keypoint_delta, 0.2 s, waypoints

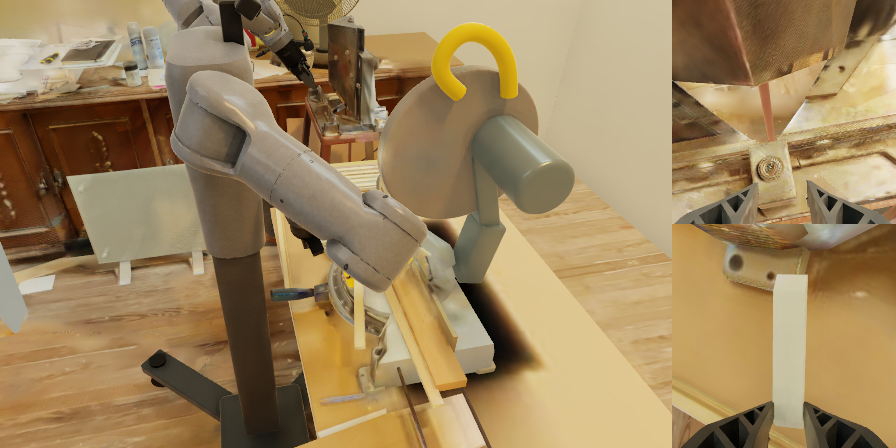R -68 723 906, 0 91 42, 41 38 -83, 11. L -72 575 1483, 56 83 2, 4 0 -100, 19. Camera 793, 0 59 81, 100 0 0

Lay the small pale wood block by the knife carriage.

R504496493501495507500486532 L501501444492500483504500474
